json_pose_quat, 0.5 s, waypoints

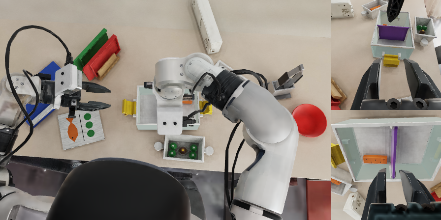R 293 0 85, 16 1 -99, -17 99 -1, 19. L 261 142 103, 21 -86 -47, -97 -25 2, 30. Camera 76 -27 682, 30 5 -95, 17 -99 0
{"right": {"position": [0.293, 0.000, 0.085], "rotation": [0.082, -0.086, 0.993, 0.000], "gripper": 0.019}, "left": {"position": [0.261, 0.142, 0.103], "rotation": [0.321, 0.680, -0.521, 0.403], "gripper": 0.030}}

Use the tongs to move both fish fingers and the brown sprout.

{"right": {"position": [0.292, 0.003, 0.088], "rotation": [0.080, -0.087, 0.993, 0.007], "gripper": 0.020}, "left": {"rotation": [0.321, 0.679, -0.521, 0.404]}}
